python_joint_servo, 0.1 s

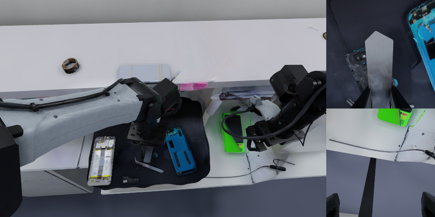R joints -1 84 58 -65 0 -13, 237 -315 102, -1 0 -100, 21 -98 0, 82. L joints -47 120 90 -57 1 -33, 278 11 48, 2 -6 -100, -23 -97 5, 20. Camera 55 -1 570, 56 -6 -83, -6 -100 3
right.servo_j([-0.016, 1.471, 1.019, -1.134, 0.002, -0.223])
right.gripper.move(0.082)
left.servo_j([-0.813, 2.098, 1.572, -0.988, 0.020, -0.580])
left.gripper.move(0.020)

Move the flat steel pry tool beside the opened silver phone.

right.gripper.move(0.081)
left.servo_j([-0.807, 2.096, 1.568, -0.988, 0.015, -0.582])
left.gripper.move(0.017)
